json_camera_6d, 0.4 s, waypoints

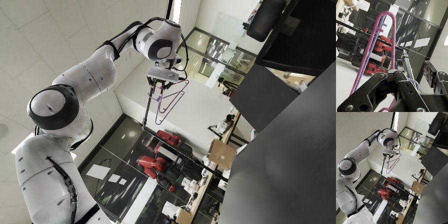R -54 -114 875, -21 65 73, -97 -22 -8, 32. Camera 378, -85 -49 19
{"arm": {"position": [-0.054, -0.114, 0.875], "rotation": [-0.108, 0.727, -0.679, -0.973, -0.219, -0.080], "gripper": 0.032}}

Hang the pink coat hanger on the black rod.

{"arm": {"position": [-0.066, -0.121, 0.868], "rotation": [-0.110, 0.709, -0.697, -0.970, -0.230, -0.081], "gripper": 0.031}}
